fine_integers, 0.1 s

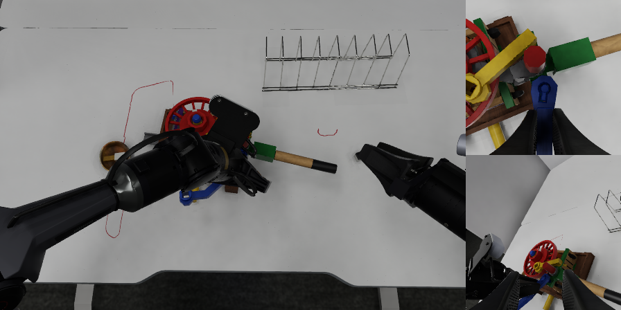R 255 -202 294, 71 65 -26, 35 -64 -68, 33. L 297 0 154, 37 -23 -90, -51 -86 1, 11. Camera -7 -10 853, 42 1 -91, 2 -100 -1
25472,-20159,29436,-19840,407,-11043,3315,29747,-16,15382,28388,-7659,6494,1134

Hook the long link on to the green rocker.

25465,-20150,29414,-19850,382,-11023,3370,29877,162,14987,28375,-8119,6408,0
